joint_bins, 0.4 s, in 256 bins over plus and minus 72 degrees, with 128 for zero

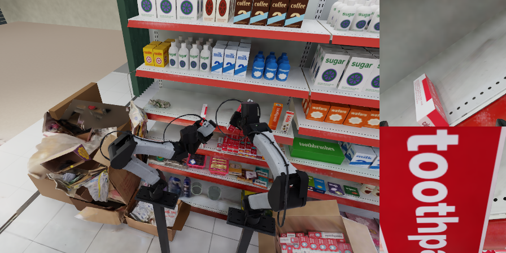R joints 27 58 64 -30 8 30, 309 -96 337, 87 30 -39, 12 -90 -41, 30. L joints -51 57 26 35 -42 37, 287 56 289, 99 -15 6, -9 -83 -56, 59. Camera -564 -102 914, 77 22 -60, 27 -96 0

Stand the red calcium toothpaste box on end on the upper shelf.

115 119 103 161 133 100 62 142 144 160 73 133 74 151
